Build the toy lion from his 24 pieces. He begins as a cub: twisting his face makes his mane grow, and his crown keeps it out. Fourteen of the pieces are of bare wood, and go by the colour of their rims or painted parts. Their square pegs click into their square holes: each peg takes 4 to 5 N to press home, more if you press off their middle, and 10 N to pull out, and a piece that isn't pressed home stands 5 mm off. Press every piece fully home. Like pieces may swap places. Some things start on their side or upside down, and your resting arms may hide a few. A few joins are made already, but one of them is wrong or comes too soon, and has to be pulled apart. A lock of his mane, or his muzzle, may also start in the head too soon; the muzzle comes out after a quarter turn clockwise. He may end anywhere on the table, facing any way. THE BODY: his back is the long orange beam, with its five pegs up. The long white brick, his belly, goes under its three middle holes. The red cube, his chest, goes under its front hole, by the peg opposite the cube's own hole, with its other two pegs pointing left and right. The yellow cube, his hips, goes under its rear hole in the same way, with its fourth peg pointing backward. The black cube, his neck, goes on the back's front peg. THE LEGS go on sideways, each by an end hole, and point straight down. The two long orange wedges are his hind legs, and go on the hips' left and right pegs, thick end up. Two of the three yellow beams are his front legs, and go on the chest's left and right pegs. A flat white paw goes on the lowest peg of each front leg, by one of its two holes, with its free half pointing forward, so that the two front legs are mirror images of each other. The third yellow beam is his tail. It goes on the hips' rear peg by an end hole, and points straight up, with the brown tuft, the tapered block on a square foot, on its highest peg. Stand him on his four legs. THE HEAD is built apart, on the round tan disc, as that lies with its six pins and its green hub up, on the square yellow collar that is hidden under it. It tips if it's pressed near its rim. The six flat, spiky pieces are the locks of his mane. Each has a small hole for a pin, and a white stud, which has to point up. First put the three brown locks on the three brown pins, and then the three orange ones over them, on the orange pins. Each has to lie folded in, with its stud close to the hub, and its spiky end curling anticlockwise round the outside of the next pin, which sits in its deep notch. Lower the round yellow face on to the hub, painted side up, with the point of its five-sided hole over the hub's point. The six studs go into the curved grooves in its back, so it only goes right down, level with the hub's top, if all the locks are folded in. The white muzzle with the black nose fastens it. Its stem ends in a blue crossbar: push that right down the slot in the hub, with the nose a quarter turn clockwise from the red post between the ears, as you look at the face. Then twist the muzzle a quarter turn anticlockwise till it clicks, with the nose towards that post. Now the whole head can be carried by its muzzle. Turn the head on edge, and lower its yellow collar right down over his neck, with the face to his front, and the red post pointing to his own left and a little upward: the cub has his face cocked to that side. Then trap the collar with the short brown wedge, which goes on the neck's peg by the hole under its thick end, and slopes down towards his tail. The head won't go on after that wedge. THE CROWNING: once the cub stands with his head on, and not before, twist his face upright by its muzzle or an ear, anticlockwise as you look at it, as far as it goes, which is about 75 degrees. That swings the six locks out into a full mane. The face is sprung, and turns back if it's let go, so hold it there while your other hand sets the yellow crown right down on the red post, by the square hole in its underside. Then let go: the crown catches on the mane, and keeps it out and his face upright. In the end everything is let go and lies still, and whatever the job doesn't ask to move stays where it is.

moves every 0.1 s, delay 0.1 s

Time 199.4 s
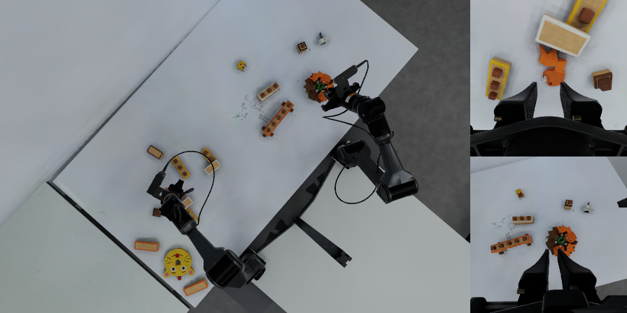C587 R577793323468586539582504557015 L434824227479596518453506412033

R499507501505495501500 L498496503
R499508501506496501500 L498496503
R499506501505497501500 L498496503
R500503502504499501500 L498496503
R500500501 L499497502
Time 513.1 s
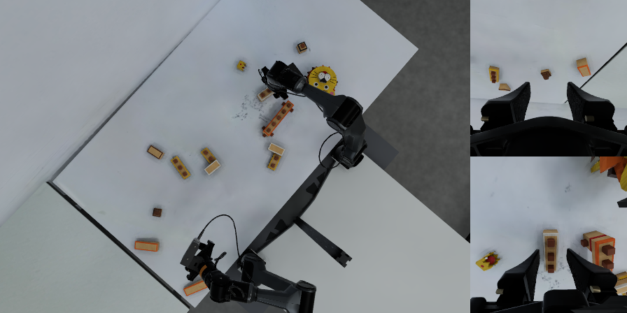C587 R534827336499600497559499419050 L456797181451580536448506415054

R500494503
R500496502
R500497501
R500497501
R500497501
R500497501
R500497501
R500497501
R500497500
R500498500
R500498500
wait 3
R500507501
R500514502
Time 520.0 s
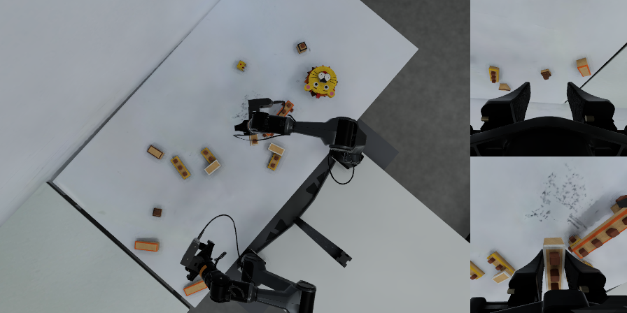C587 R512820292495600498599505514031 L456797181451580536448506415054

R493496462501475500490
R495496462501475500490
R496496462501476500490
R497496462501476500490
R499496462501475500490
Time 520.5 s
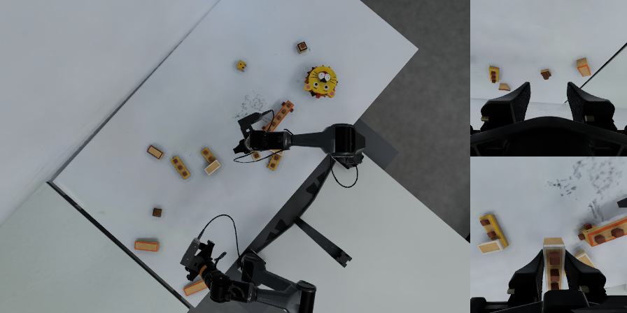C587 R510819275496600497589505546031 L456797181451580536448506415054

R500495463501475500490
R501495463501475500490
R502498462501475500490
R503501462501475500490
R504506462501475500490
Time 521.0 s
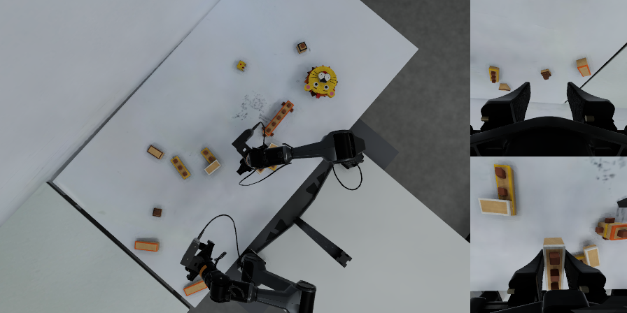C587 R511820259498600497569503573031 L456797181451580536448506415054

R505510462501476499490
R507515463501476499490
R507517463501475499490
R508517466501477500490
R507515470501480500490
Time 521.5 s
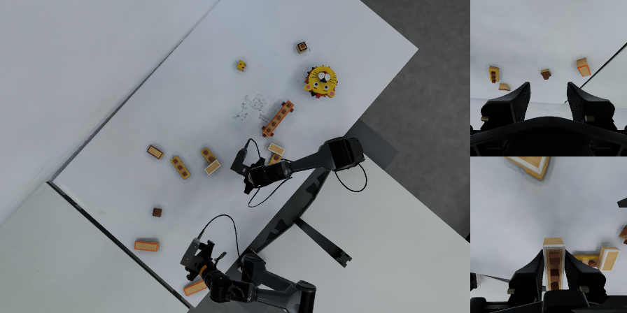C587 R514825244502600499541501591031 L456797181451580536448506415054

R506512476501484500490
R504511483500488500490
R503510488500491501490
R502510490500493501490
R501509491500494501490
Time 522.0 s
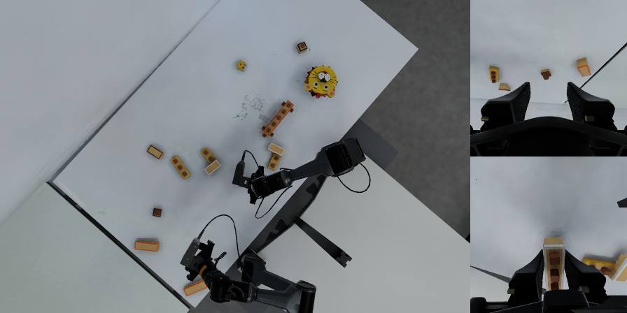C587 R517831236503600500524499597031 L456797181451580536448506415054

R500505493500495501490
R500504496500497501490
R500505497
R500507497
R500508497
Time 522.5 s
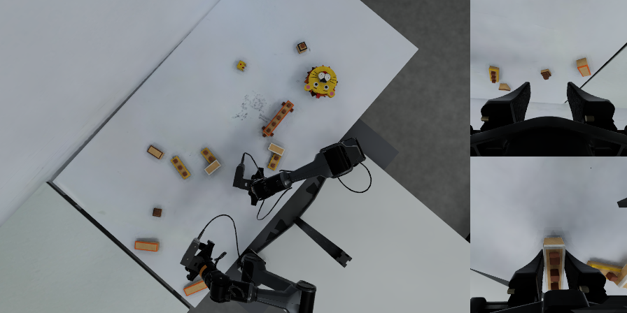C587 R518834235503600500521499598031 L456797181451580536448506415054

R500505497
R499502497
R499499497
R499499497
R499499497
R499499497
R499499497
R499499497
R499499497
R499499497
R499499497
R499499498
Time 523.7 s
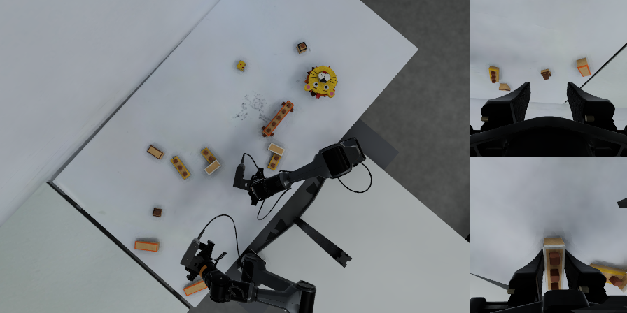C587 R518836235503600501520499598031 L456797181451580536448506415054

hold
hold
hold
R500499500499500500518
R500499500499500500518
R500499500500500500514
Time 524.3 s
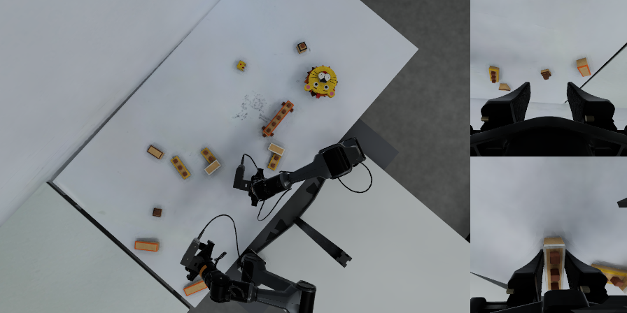C587 R518836234502600500519499598039 L456797181451580536448506415054

hold
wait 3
R500483505499500499500
R499467508
R499458522498494499500
R500456535497490499500
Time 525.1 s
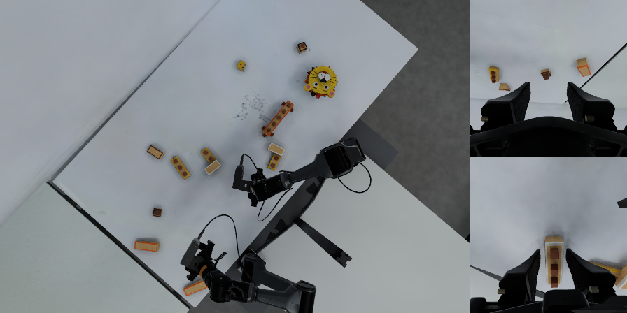C587 R517831235502600500518500598047 L456797181451580536448506415054

R502468543497486499500
R504479545497485499500
R505487542497485499500
R508491542497484499500
R511493543496484499500
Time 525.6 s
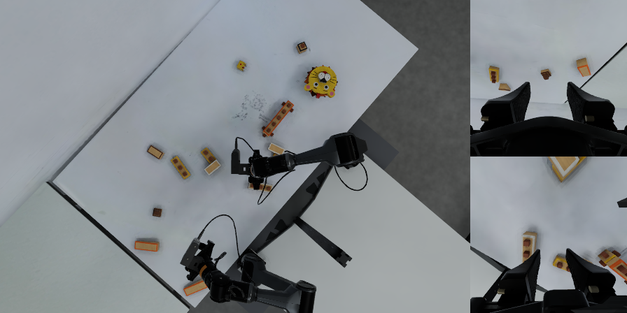C587 R517820251502600496500504600047 L456797181451580536448506415054

R512493540496484500500
R514493540496484501500
R515493540496483502500
R515494536497484502500
R517494536497484503500
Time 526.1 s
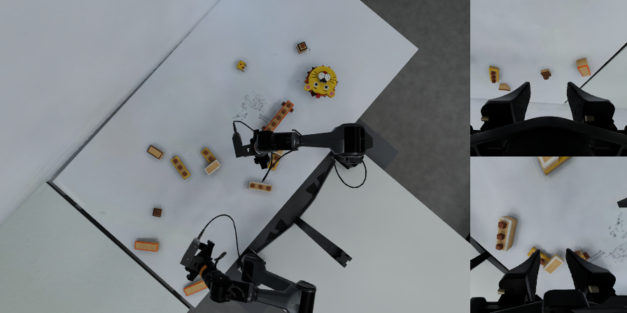C587 R521818269502600492478508597047 L456797181451580536448506415054

R519495536496483504500
R518496530496485504500
R520497530497484504500
R522497532497482505500
R519497525497485505500
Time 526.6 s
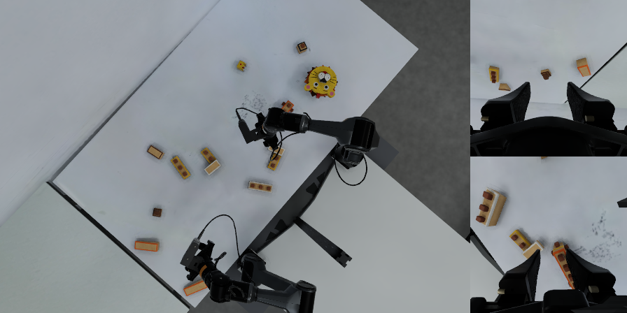C587 R527816283498599488457510590047 L456797181451580536448506415054

R521497526497484506500
R523497526497484506500
R519497520498486506500
R518498517498487506500
R517498515499488506500
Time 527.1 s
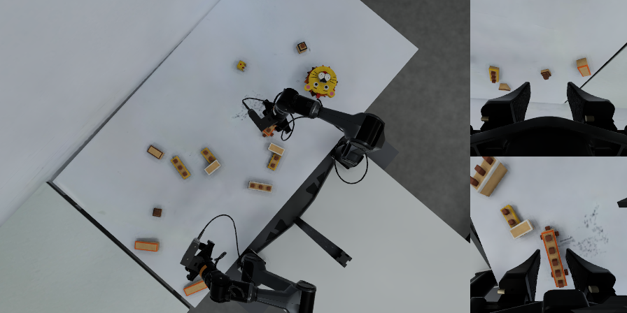C587 R535815295493599485439508579047 L456797181451580536448506415054

R516499514499489506500
R514498512499491505500
R510499506499494504500
R508501504499495503500
R507502503499496503500
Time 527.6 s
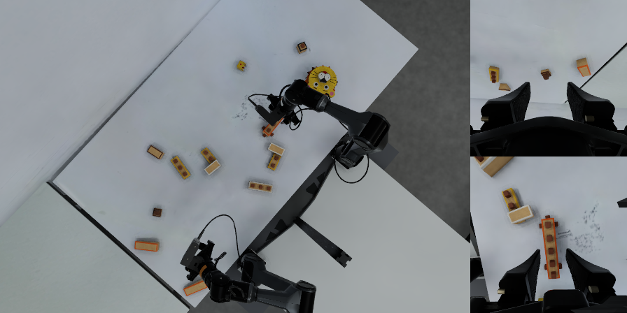C587 R540815301489598483429504570047 L456797181451580536448506415054

R507503504499496503500
R507503503499496503500
R507503504499497503500
R506503504500497504500
R504502502500498503500
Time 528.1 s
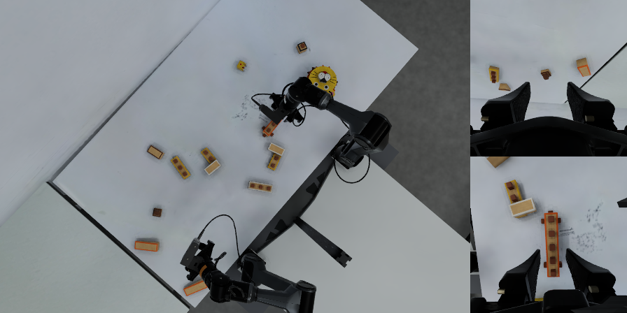C587 R543817302487597482425503566047 L456797181451580536448506415054

R502500500
hold
R502499499
R502499499
R502499499
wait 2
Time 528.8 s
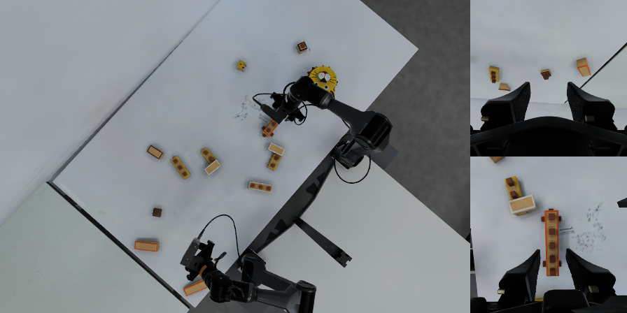C587 R543817303486597482423501564047 L456797181451580536448506415054

hold
hold
hold
hold
hold
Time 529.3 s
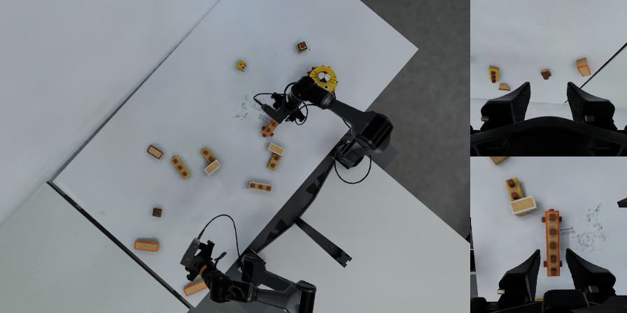C587 R544817303485597481424501565047 L456797181451580536448506415054

R498509499
R497516498
R496519498
R496519498499499499500
R496517498
R497514497
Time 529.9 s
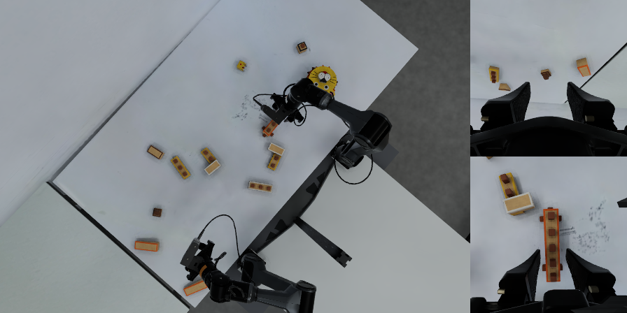C587 R543822303484597482424500565047 L456797181451580536448506415054

R498511497
R498510497
R498511497
R499510497
R499510497
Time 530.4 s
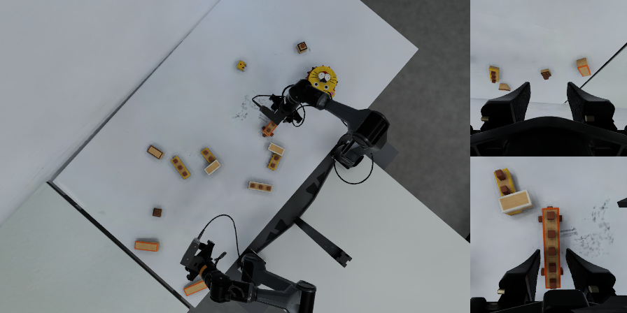C587 R542825303484597482424500565047 L456797181451580536448506415054

R499511497
R499509497
R499507497
R499505497
R499504497
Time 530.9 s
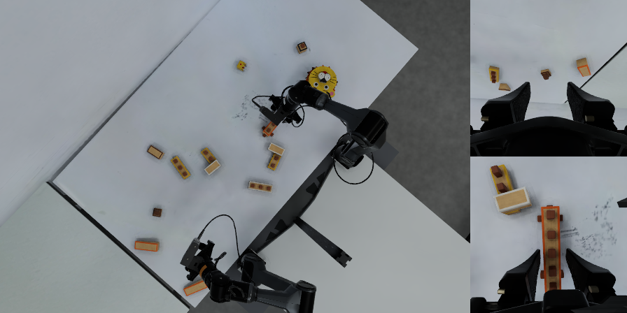C587 R542827303484597482424500565047 L456797181451580536448506415054

R499504497
R499504497
R499504497
R499504497
R500504497
R500503498
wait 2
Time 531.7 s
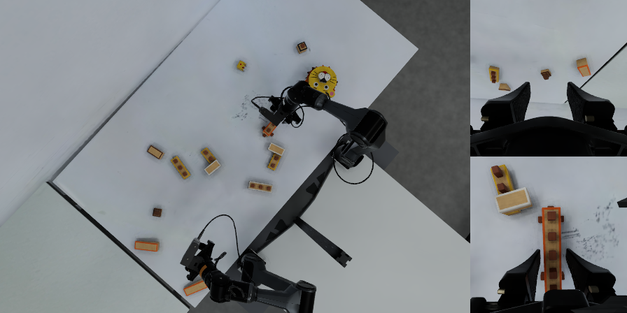C587 R542828302485597482424500565047 L456797181451580536448506415054

R500501499500500499460
R500501500500500499460
R500501500500500500467
R500501501500500500470
R500501501500500500470
